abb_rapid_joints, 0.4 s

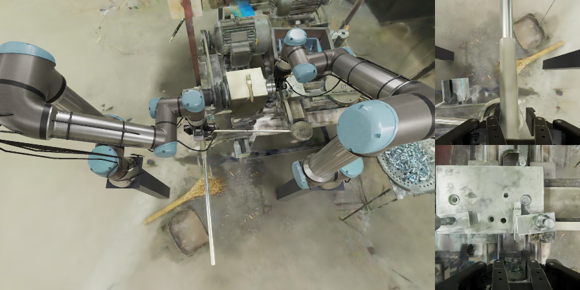R joints 103 -88 117 -120 -90 -86, 414 -264 924, -1 -1 -100, -99 -16 1, 26. L joints 4 -94 128 -124 -90 -90, 162 111 900, 0 0 -100, -8 100 0, 41. Camera -237 12 1846, 34 2 -94, 1 -100 -2
T_ROB_R: MoveAbsJ [103.2,-87.6,117.5,-119.5,-90.2,-86.0], vmax, fine, tool0;
T_ROB_R: g_MoveTo 26.2;
T_ROB_L: MoveAbsJ [4.3,-94.0,127.9,-123.9,-90.1,-89.8], vmax, fine, tool0;
T_ROB_L: g_MoveTo 40.7;

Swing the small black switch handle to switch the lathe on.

T_ROB_R: MoveAbsJ [102.4,-89.7,115.1,-115.2,-90.2,-86.8], vmax, fine, tool0;
T_ROB_R: g_MoveTo 25.9;
T_ROB_L: MoveAbsJ [4.3,-95.7,125.0,-119.3,-90.1,-89.9], vmax, fine, tool0;
T_ROB_L: g_MoveTo 40.4;
